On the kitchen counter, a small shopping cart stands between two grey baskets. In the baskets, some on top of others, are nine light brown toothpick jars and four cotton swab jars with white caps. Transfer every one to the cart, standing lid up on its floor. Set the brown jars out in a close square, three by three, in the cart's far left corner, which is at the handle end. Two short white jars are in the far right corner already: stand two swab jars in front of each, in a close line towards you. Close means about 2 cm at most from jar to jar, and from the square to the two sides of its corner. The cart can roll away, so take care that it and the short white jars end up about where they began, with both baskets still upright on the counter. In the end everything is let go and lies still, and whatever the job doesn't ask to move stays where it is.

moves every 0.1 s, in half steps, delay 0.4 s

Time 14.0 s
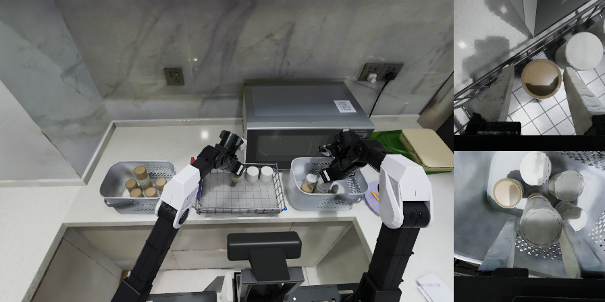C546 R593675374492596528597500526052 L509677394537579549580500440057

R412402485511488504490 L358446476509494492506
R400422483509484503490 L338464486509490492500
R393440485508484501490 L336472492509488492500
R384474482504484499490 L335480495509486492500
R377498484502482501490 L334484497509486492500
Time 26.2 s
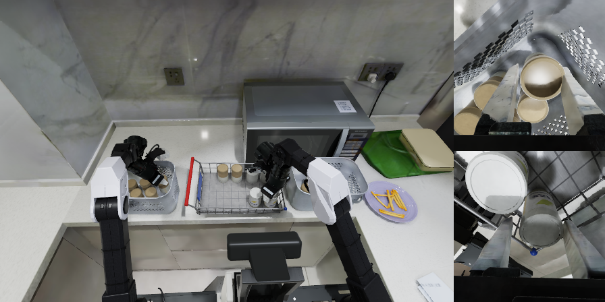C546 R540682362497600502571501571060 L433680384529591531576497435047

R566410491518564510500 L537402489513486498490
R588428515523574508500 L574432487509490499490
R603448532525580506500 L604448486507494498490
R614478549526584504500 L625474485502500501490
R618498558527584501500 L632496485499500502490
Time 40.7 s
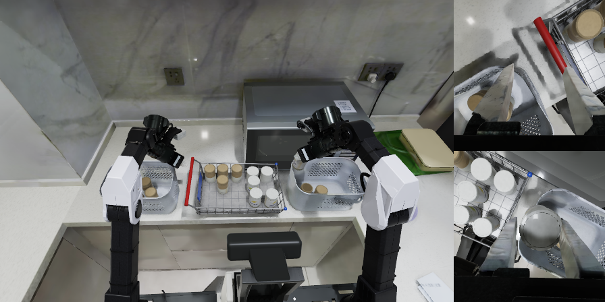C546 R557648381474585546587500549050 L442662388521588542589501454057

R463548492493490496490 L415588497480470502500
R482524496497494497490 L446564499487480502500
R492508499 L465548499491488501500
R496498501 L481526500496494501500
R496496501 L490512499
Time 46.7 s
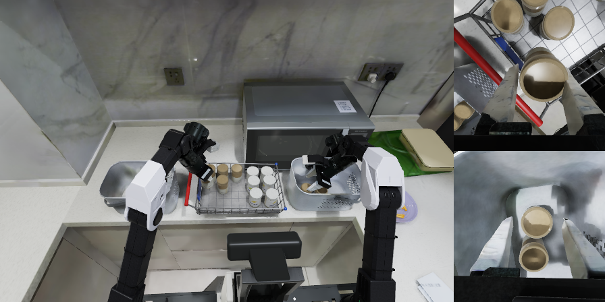C546 R578684378454588509517499598061 L479663372524594525574499433046

R518538491499502504500 L485570544497506501490
R521526494 L485566552
R520518496501504503500 L484560547495498503490
R509508499501502503490 L491540533
R503502497500500500490 L496524524
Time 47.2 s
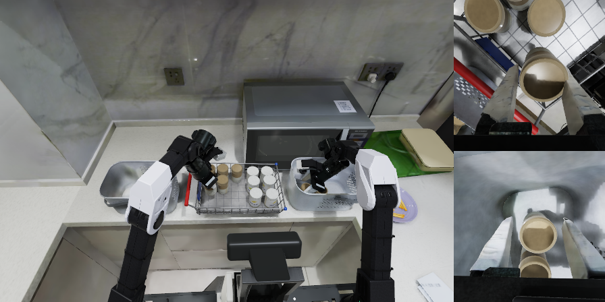C546 R576692378455589508516500599061 L482671371523595522568501426046

R500498500500500500472 L496512513
R500496500500500500477 L497506508
R494480504501504498483 L496504505500500500504
R489464507499510496483 L497504503
R485428512500518494483 L495502503500500500514
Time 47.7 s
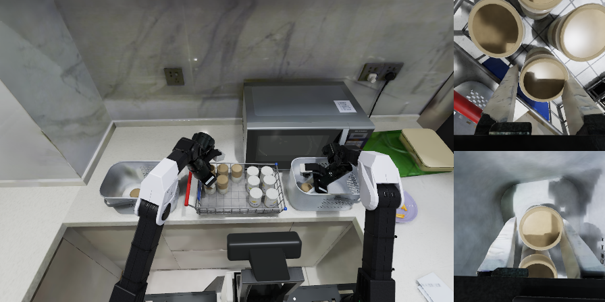C546 R579695377454589508518500598046 L481681378521596519568500427047

R483396513502522494490 L495502503500498500511
R485364508508528496490 L494488500500498500507
R488348498509534499490 L492472497503500499500
R476348484509534503490 L487452496506500496500
R464354475511532504490 L481442494506500494500
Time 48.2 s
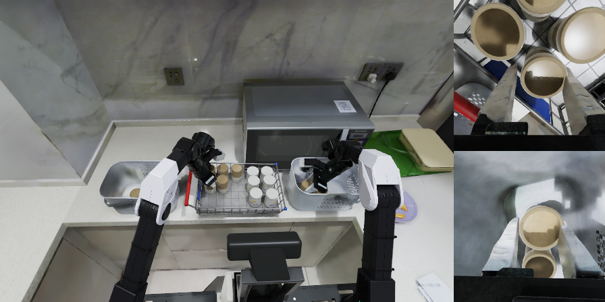C546 R577685378458590510530504595046 L481680378522595520567500426057

R430382468513526506490 L459430497510498491500
R401402469514522509490 L442430497512498489500
R368434466514516509490 L410444497510494491500
R348454468515510507490 L394460496506492494500
R338482467513504506490 L379484495503490499500
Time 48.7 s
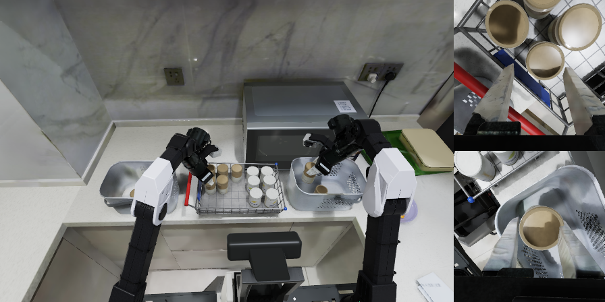C546 R571655375462589525559502581046 L477671377526594523567499426057

R335500470510500508490 L374500493500490500500
R341526476505500504490 L377516490494492504500
R343544483 L379526491490492509500
R364574497499498497490 L391544491483492513500
R384594506495498496490 L396564495480490516500
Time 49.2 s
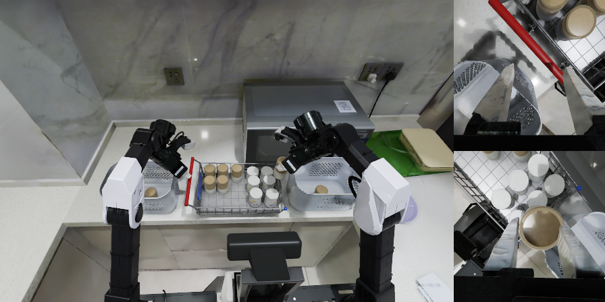C546 R535647369461584538571500571046 L450663377529591529569501428057

R428602514492498491490 L415580495474492521500
R456600523492498491490 L429584491471494524500
R481578525492502493490 L458570494477498520500
R492558523494502494490 L480554497481500513500
R499530515 L494526498489500507500
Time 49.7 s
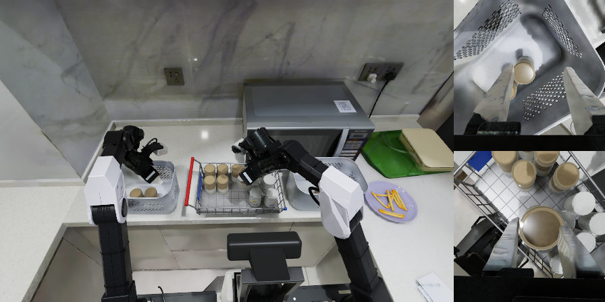C546 R511661369462585537570500571046 L427673375516597519573501432057

R499512508 L502508501
hold
R499496502
R500496500
R500496500
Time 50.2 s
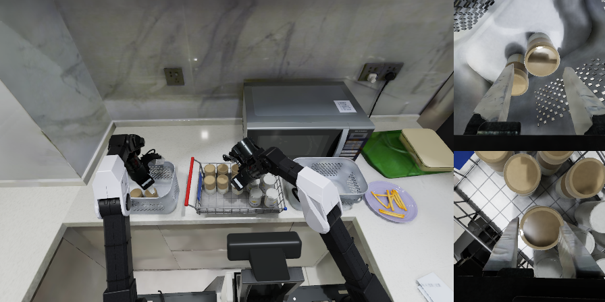C546 R508673373466588534571500571046 L421684374506600506574499433057

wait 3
R501508509501496503490 L503514505
R503518518501492503490 L506526508
R504528525 L503538503
R503534528500498500490 L499546497501500498500
R499534521 L496540492
R499534515496498499490 L494526492
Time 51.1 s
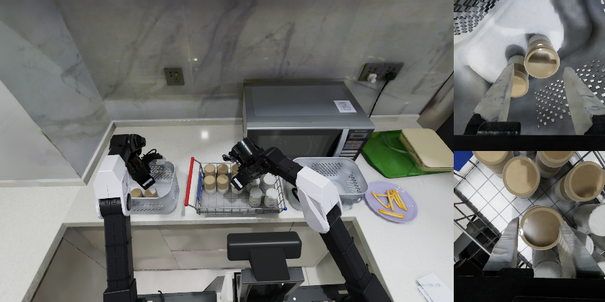C546 R508674375464587534569500573046 L421685375505600507574501432057

R499522508 L497512497500498500495
R501512504 L499504497500498500495
R499506502 L498500499500500500474
R498504499 L498498499500500500476
R497502501500498500514 L501480503503496497484
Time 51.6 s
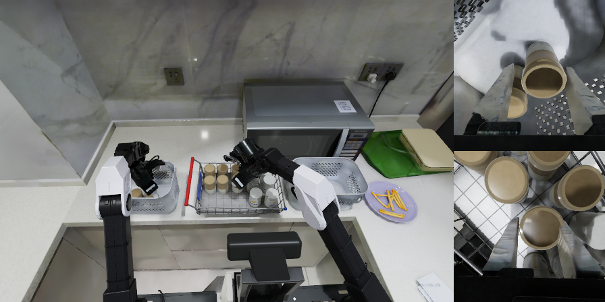C546 R509679379464587533568500574046 L421694374505600506573500432056

R498500499500498500511 L504466506504494495484
R503486497501500503508 L510426508511490491484
R510470491 L513396506519486487490
R532446487502504501500 L518370496524484485490
R551430486502508501500 L523358487528484484490
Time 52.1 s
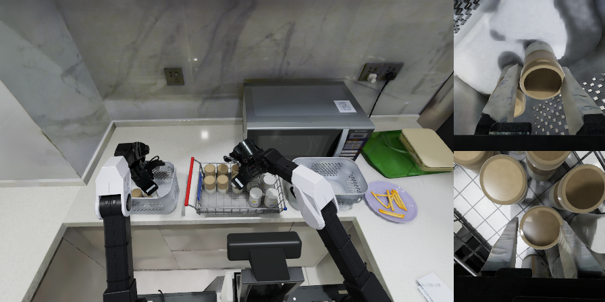C546 R508680379464587533567500574056 L422692374507600505575499433047

R593424487500516500500 L544362475528490484490
R627424488499522497500 L559368467528492484490
R653436490497528497500 L582396464520498490490
R661444493497530497500 L601420462515504494490
R666464495494532494500 L622456463505512497490
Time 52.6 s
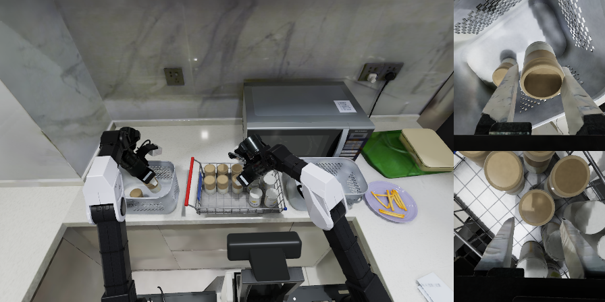C546 R517671376465588534570500571056 L428664372518596524582499443047

R666478495494534494500 L632482464500516500490
R664502496491536495500 L639510469494520506490
R662520495491538495500 L638530472490522509490
R648550499491540495500 L622560482485520512490
R636572497489540496500 L604586491480518515490
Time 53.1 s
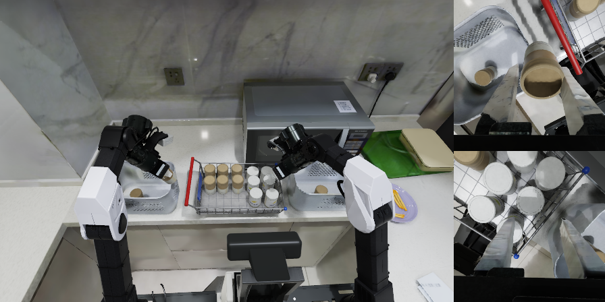C546 R557663375479591535587501550056 L456648363523592531581500441047

R605580495489534496500 L569596502480514516490
R583580496491530497500 L546596509482510517490
R554564497494520500500 L521570513487504513490
R533552496494514500500 L508550513491502508490
R518528497496508499500 L501524509
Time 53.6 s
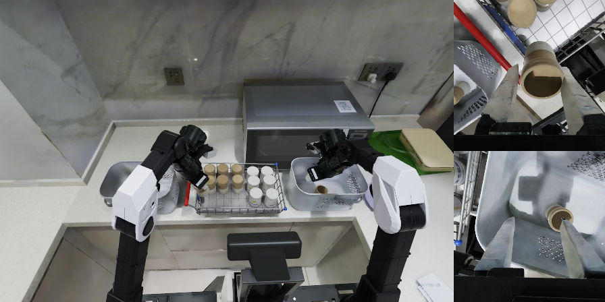C546 R586675375491594533597501524056 L479662360516597517572500431047

R507512498 L501506504
R503504499
hold
hold
hold
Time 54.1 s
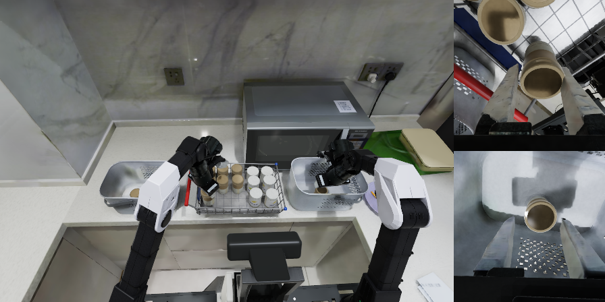C546 R593684375495595531599501514056 L481673362510599510571499430047

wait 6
R499516502498502499500 L497516508496500505490
R499530502494504498500 L492532516493500508490
R499546502496500501500 L494540519493500508490
R499552502 L496538513494500506490
R499544497 L497520508
R497532495500496500500 L499508504
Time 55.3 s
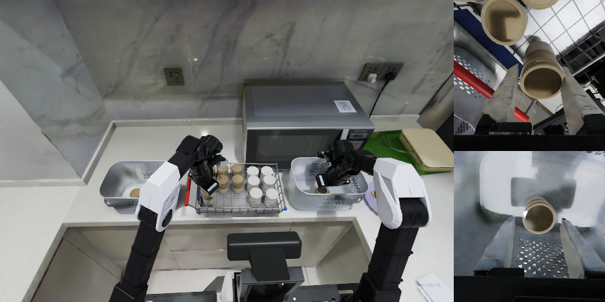C546 R594686375496595530599500512056 L481674363508599509571500430047

R497514497 L497502501500500500504
R497504497
R497498501499498502474 L497498501500500500514
R497496501499498502474 L497498501500500500511
R495482503500498500484 L497486501504496495507
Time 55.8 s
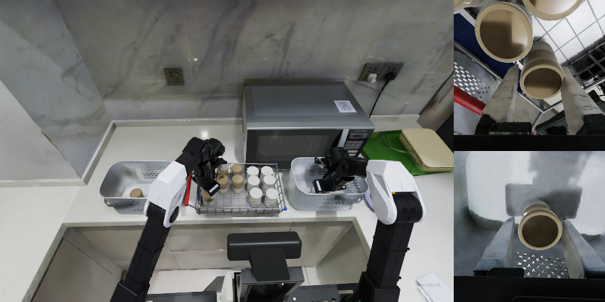C546 R594695375496596529599500513056 L481680365505600506571500430047

R491464503500500500484 L500470500507494492500
R479426506502496501484 L490450499510494489500
R469394504504492499490 L482440498512494489500
R451362501512486502490 L453434501512490489500
R437348492516482503490 L436434502512488489500
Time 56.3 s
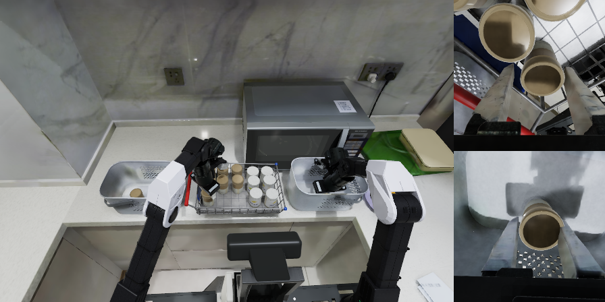C546 R594694375496596528599501513047 L480678365507600507572500430057

R419350483516478503490 L407448507509484492500
R403358480518474504490 L394458509506482494500
R384386476517470506490 L384478514503478497500
R370410473517470506490 L379492514503478499500
R352442469515468507490 L382508513501478498500
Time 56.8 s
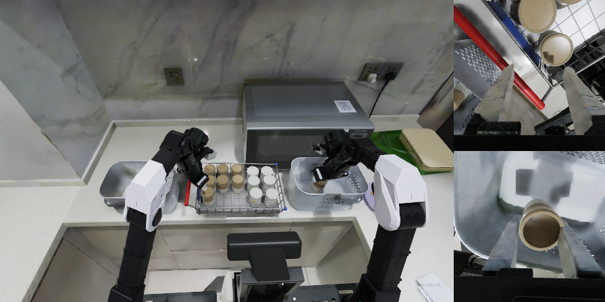C546 R581663372492595531597500525047 L466663366514597519578501437057

R342462468515468507490 L382516513499478497500
R340492468509468505490 L386532512498478499500
R338508469507466504490 L387544515497476501500
R341532472506468502490 L392562512494476500500
R343550477504468501490 L397570512494476500500
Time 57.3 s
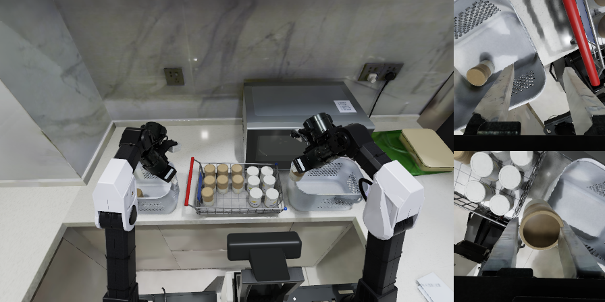C546 R549646366478589540588501547047 L438662369512597523588501452057

R365574480496472499490 L409572507494478500500
R388590488493476496490 L420570507494480500500
R427600497491482490490 L442554504496486501500
R454602506487486487490 L459540503496490501500
R480582508489490490490 L483520501
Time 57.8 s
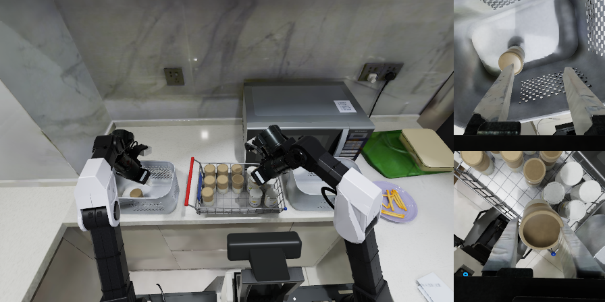C546 R516655361467587536575500566047 L414676373507597523595501469057

R494560511492496493490 L495508503
R500532506495498496490 L499504502
R501508504
hold
R498494499
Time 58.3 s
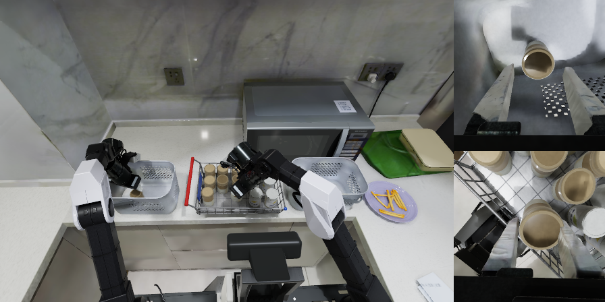C546 R508673362471592527569500572047 L407682373505598520597500474057

R498494499
R498494499
R500496500
hold
hold
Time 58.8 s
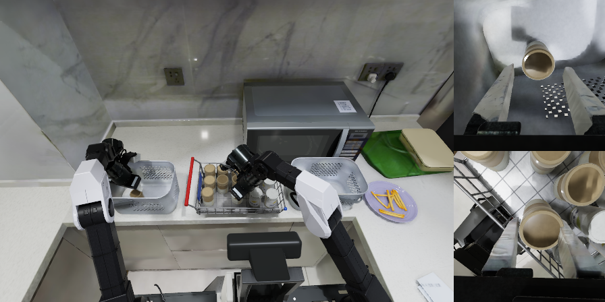C546 R508674363472592526569501573047 L407682373505598520597500474057

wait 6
R498514506499500497490 L498516499498498499500
R501530511497500495490 L496532499
R503538509496498492490 L499548497
R506544508492498491490 L501556496499500497500
R503532505496498494490 L502544494
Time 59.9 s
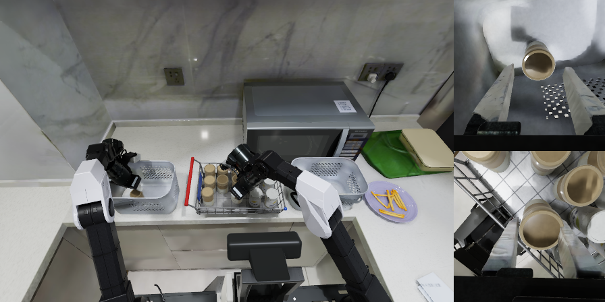C546 R508673363471592527568501573047 L407683374505598521597500474057

R503522503 L501532492500502500500
R502512501498500499504 L499514496500502500495
R500506500 L501504496500500500495
R500502500498502499514 L501498498501500498474
R500502500500500500511 L500496500501500498477
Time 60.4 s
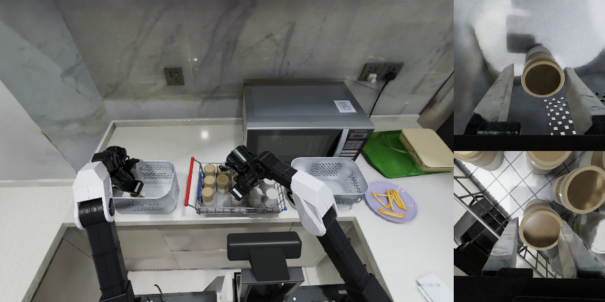C546 R509679365474593524567500574047 L406693373505598521597500474057

R503490497502500501507 L506480502500498500485
R504476493501500503500 L514466503502498501485
R506450496506500506500 L532432506506502500485
R507436498509502510500 L547400503509504499490
R525432502511506512500 L566370499515508499490
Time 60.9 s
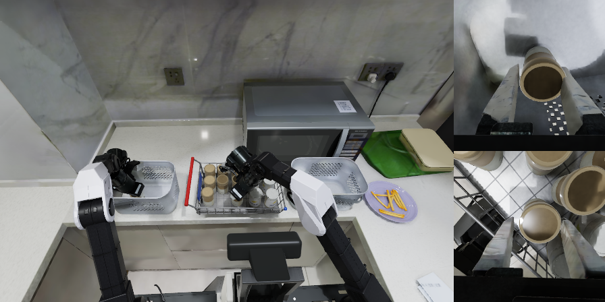C546 R509680365474594524567500574058 L407694372506598519597499475045

R542434506513508513500 L577360492518512497490
R577442505511514512500 L592364482518516496490
R601446502509516510500 L599372481518518496490
R620452500508520507500 L613390472516522495490
R624456501510520508500 L621404471516524495490
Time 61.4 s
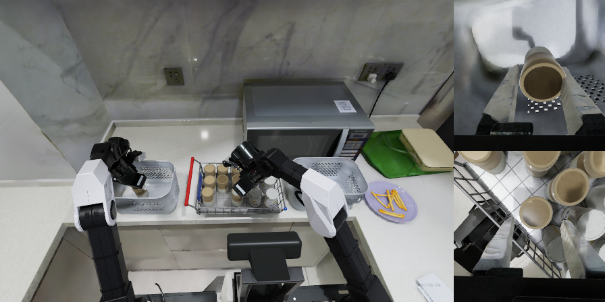C546 R514668365468589531570500572058 L419670371509596525596499471045

R626462500508520507500 L636426465514526496490
R626464500506522506500 L644442466512526496490
R626466500507522504500 L652468462508528496490
R624468501507522504500 L653484465505530497490
R624470501507522504500 L649508470502530501490
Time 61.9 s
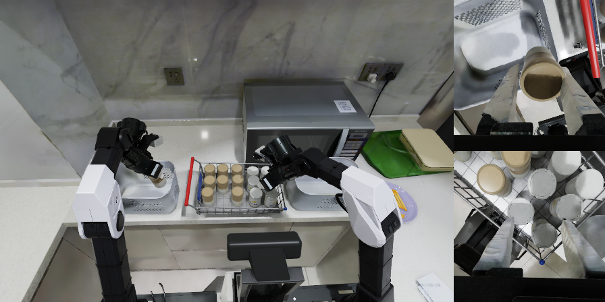C546 R538662366469587539579500562058 L444649366516593533590499457045

R626472502507522504500 L644528474499530504490
R618474501507522504500 L616548488494526504490
R609476503506522502500 L592558497492522506490
R580482501506516502500 L556548502494512506490
R558490498502510501500 L534536505496508505490
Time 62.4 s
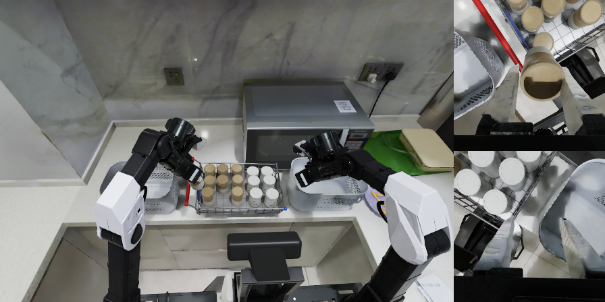C546 R567657367473584547587500549058 L478647358524592531579500438045

R530496498 L518516502
R513498498 L510502501
L504496499
L504496499
L503496499
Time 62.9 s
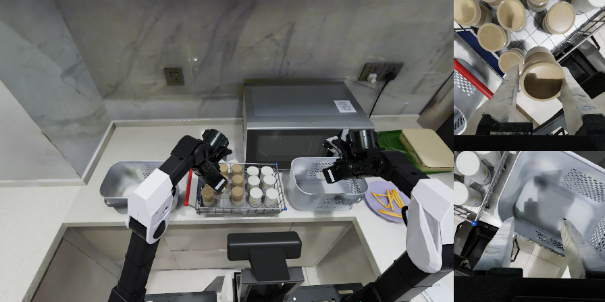C546 R584653367478582553592500539058 L491659358523595523572500430045

L503496499
L503496499
L503496499
hold
hold
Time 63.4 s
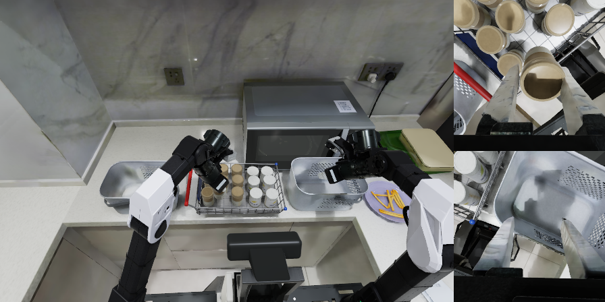C546 R584653367478582553592500539058 L492659359523595523572500430045

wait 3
L507498498
L512498496
L514532509494502504490
L509566522490502509490
L504590531485500512490
L500594532485498512490
L498576525490498509490
L498562518493498508490
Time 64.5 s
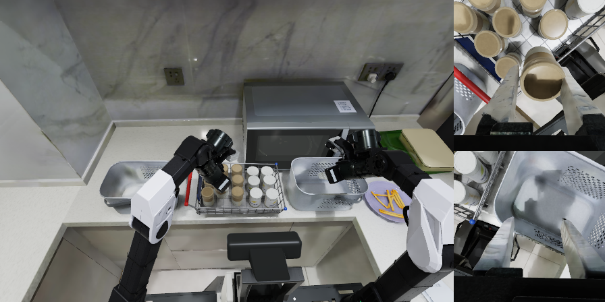C546 R584653367478582553592500539058 L494661360522595523571501430045

L497542509494500504490
L497532508
L496522505
L495514503
L495508503497498501505
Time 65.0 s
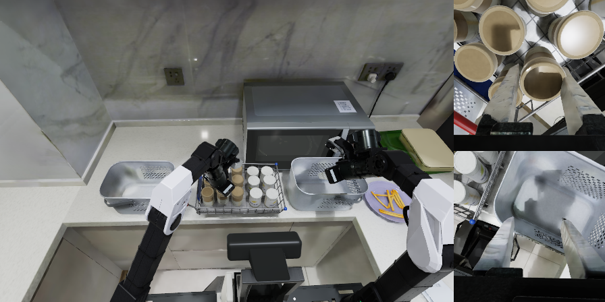C546 R584653367478582553592500539058 L495677365516597517571501429045

L496508501
L496506501497498501514
L496504501497498501512
L494488498501498498508
L493472496
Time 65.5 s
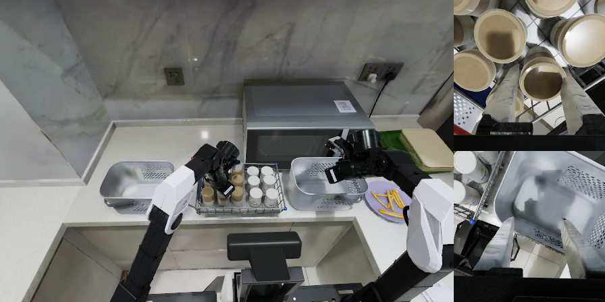C546 R584653367478582553592500539058 L495679365515598516571500429045

L492438493513494487500
L496410492522490478500
L497392482537484466500
L505394479547478459500
L503420472546480465500
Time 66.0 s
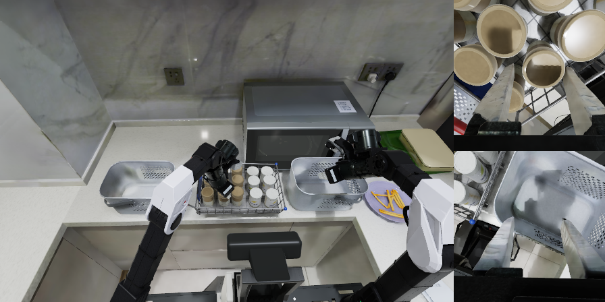C546 R584653367478582553592500539058 L495672364519596521572500431056

L505442472539484473500
L505472479527490484500
L505486485516494489500
L503496491508496494500
L501502496
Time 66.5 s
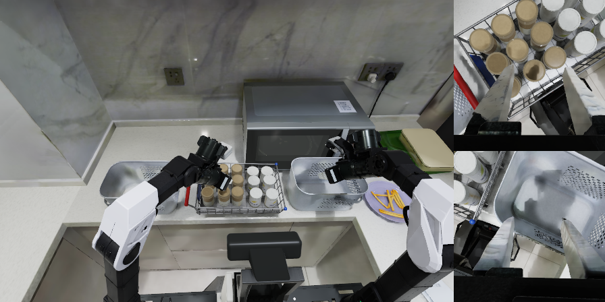C546 R584653367478582553592500539058 L496650362538573557583500444056

L501502498
hold
hold
hold
hold
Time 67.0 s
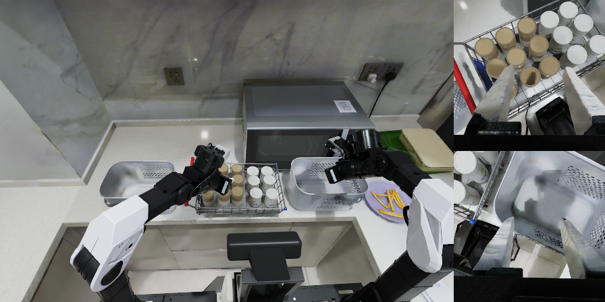C546 R584653367478582553592500539058 L496649361539567563585501447057

hold
hold
hold
hold
hold
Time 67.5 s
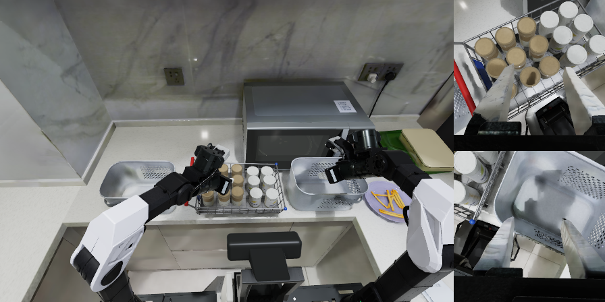C546 R584653367478582553592500539058 L496649361539567563585501447057

hold
hold
hold
hold
hold
